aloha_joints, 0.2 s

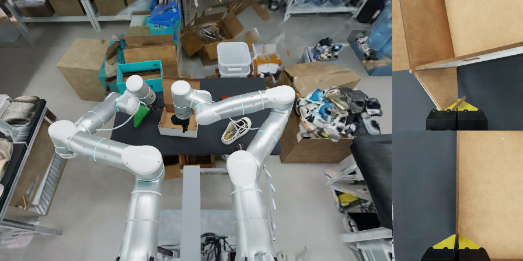R joints -18 38 6 132 -88 14 101, 620 77 92, 1 1 -100, 99 -11 1, 3. L joints 94 74 16 96 90 39 -4, 833 294 70, 33 -10 -94, -89 29 -34, 0. Camera -117 -18 1266, 53 2 -85, 0 -100 -2
[1.634, 1.297, 0.281, 1.677, 1.566, 0.674, -0.072, 0.00, -0.320, 0.669, 0.107, 2.298, -1.541, 0.236, 1.770, 0.03]

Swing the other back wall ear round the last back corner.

[1.644, 1.297, 0.283, 1.689, 1.568, 0.671, -0.097, 0.00, -0.322, 0.666, 0.101, 2.295, -1.538, 0.236, 1.770, 0.00]
